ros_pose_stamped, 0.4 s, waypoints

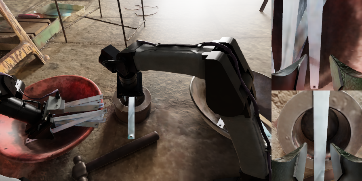R 347 14 91, 46 -4 -89, -8 -100 0, 44. L 243 312 66, 6 -52 -85, -99 -16 2, 44. Camera -86 20 576, 70 -5 -72, -10 -99 -3
right_pose: {position: {x: 0.3474, y: 0.0140, z: 0.0909}, orientation: {x: 0.971, y: -0.040, z: 0.235, w: 0.011}}
right_gripper: {position: 0.0442}
left_pose: {position: {x: 0.2430, y: 0.3121, z: 0.0659}, orientation: {x: 0.735, y: -0.620, z: 0.202, w: 0.187}}
left_gripper: {position: 0.0437}

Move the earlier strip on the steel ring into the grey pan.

right_pose: {position: {x: 0.3463, y: 0.0135, z: 0.0900}, orientation: {x: 0.971, y: -0.039, z: 0.234, w: 0.011}}
right_gripper: {position: 0.0000}
left_pose: {position: {x: 0.2436, y: 0.3136, z: 0.0643}, orientation: {x: 0.735, y: -0.622, z: 0.198, w: 0.185}}
left_gripper: {position: 0.0000}
